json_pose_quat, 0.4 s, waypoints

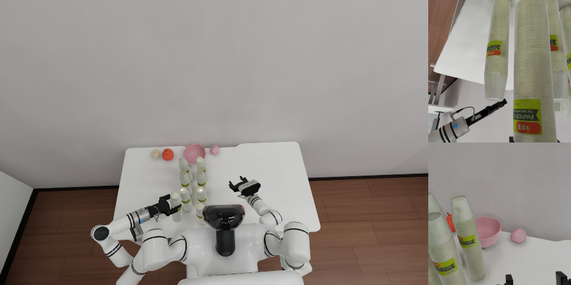R 351 -89 233, 76 34 -55, 39 -92 -3, 59. L 217 211 349, 46 -80 -39, 86 50 -3, 48. Camera -124 31 1406, 52 -1 -85, -5 -100 -2
{"right": {"position": [0.351, -0.089, 0.233], "rotation": [0.108, -0.863, -0.171, -0.464], "gripper": 0.059}, "left": {"position": [0.217, 0.211, 0.349], "rotation": [0.473, 0.409, 0.727, -0.284], "gripper": 0.048}}

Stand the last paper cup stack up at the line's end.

{"right": {"rotation": [0.108, -0.863, -0.171, -0.463], "gripper": 0.060}, "left": {"position": [0.209, 0.199, 0.259], "rotation": [0.509, 0.419, 0.681, -0.318], "gripper": 0.040}}
